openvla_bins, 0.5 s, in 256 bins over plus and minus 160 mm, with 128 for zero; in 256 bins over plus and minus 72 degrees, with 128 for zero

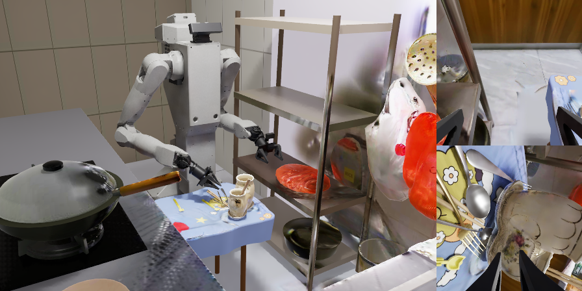R 0 200 1908, 82 58 -3, 55 -80 -24, 17. L 286 73 1987, 42 65 -63, -89 16 -42, 89. Camera 938, 0 -94 -34

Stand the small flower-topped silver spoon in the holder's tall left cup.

114 144 150 94 98 170 47 128 128 128 128 128 128 252
